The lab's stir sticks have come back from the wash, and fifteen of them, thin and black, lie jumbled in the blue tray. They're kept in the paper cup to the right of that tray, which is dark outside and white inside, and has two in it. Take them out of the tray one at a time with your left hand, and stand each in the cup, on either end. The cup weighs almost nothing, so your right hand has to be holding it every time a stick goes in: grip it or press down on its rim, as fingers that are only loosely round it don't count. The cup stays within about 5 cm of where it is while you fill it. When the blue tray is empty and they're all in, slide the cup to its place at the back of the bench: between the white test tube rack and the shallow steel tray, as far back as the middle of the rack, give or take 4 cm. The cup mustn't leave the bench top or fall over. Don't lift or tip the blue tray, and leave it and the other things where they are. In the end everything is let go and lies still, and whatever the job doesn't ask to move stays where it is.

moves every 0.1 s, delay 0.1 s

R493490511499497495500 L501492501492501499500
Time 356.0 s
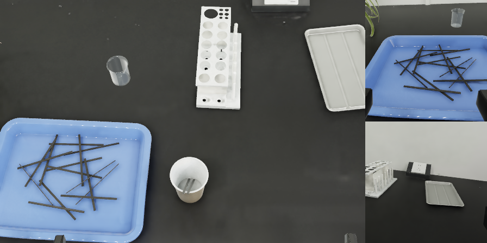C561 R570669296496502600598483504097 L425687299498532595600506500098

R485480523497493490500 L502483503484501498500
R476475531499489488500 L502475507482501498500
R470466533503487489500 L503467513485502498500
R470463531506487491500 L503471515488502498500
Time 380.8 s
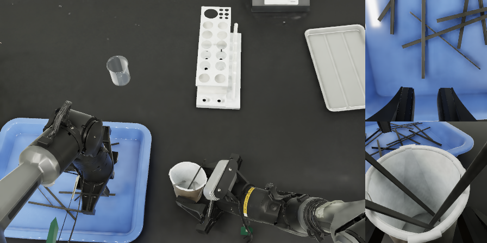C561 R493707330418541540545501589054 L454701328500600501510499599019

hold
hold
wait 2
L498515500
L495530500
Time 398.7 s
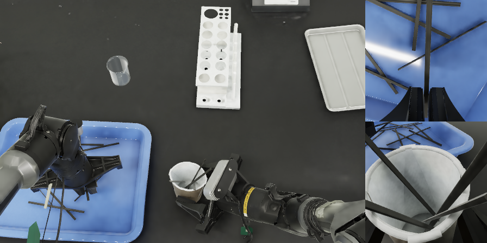C561 R493707330418541540545501589054 L444704326501600500596499528003

L528488497501491488500
L533485496501490486500
L536483496500489484500
L531486497500491487500
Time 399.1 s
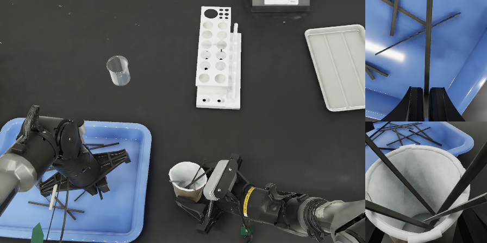C561 R493707330418541540545501589054 L454699325515599502591485538003

L534482497499489485500
L539479497499487482500
L544473497498485479500
L547471498497485477500
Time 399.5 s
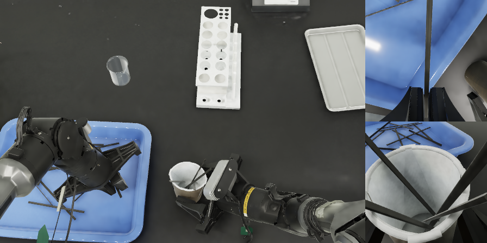C561 R493707330418541540545501589054 L462694324528596504583474549003

L546469499496485477500
L545468499495485477500
L543466499494485476500
L543464500493486476500
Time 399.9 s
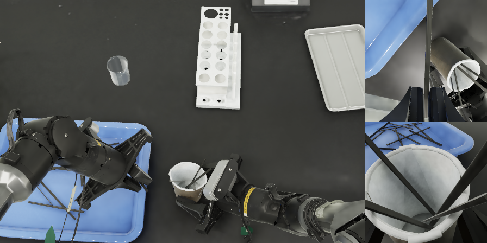C561 R493707330418541540545501589054 L476684323549587506565459564003

L541462501492486475500
L540461501491486475500
L538461502490486475500
L537460502489487475500
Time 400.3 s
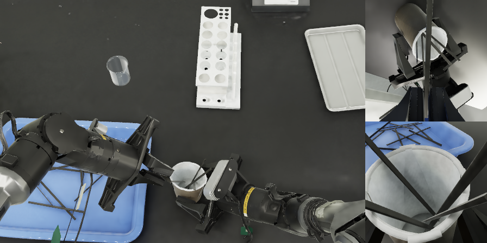C561 R493707330418541540545501589054 L487674322566575507545453576003

L536461503488488475500
L535461504487488475500
L534464504485489475500
L533467506483489475500
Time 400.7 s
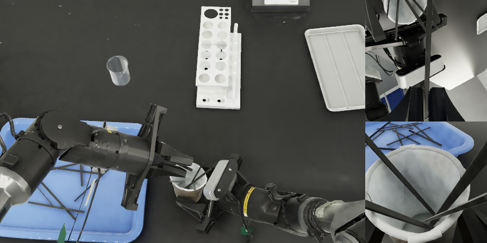C561 R493707330418541540545501589054 L495666323578562508528455585003

L532475508481490477500
L531481509479490478500
L525490513477490480500
L521496516476489482500
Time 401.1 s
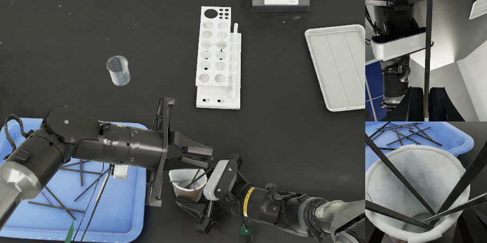C561 R493707330418541540545501589054 L504661324588547505510471595003

L512503520476487484500
L505506522476486485500
L498517518481488487500
L493527513486490489500
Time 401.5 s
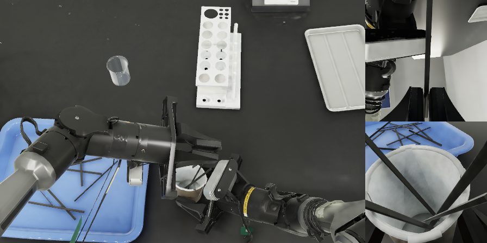C561 R493707330418541540545501589054 L506666329591541506497493600003

L493526508491493491500
L493521505495495492500
L494516503497497493500
L495513502498498493500
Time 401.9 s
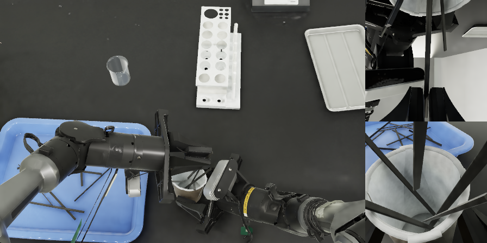C561 R493707330418541540545501589054 L503677330591540508492499600003

L497510501498498493500
L498504501498498493500
L499501500498499492500
L500499500498499492500
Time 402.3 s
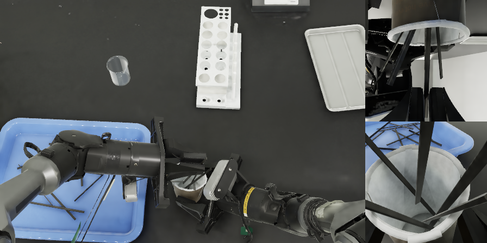C561 R493707330418541540545501589054 L501682331591540509491498600003

L500499499497499492500
L501498498497499492500
L500497498497499492500
L501497498498500492500
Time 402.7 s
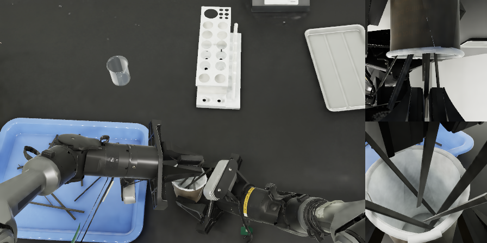C561 R493707330418541540545501589054 L500686331591541510490498600003

L502494498498500492500
L503492498497500492500
L503490497497500492500
L503490498497499492500
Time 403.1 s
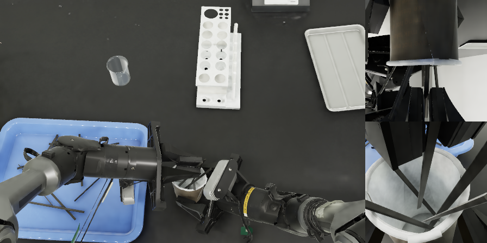C561 R493707330418541540545501589054 L499687331591541509491498600003

L503490498497499492500
L503490497497500492500
L503491498498500493500
L502493498499500495500
L502496499
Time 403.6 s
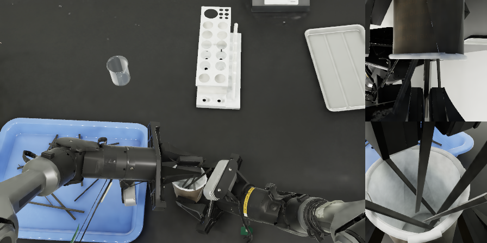C561 R493707330418541540545501589054 L500685330593535509490501599003

hold
hold
hold
hold
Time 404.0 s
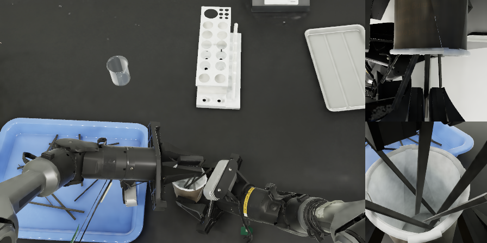C561 R493707330418541540545501589054 L500684330593534509490501599003

L500501500500500500514
L500501500500500500509
hold
hold
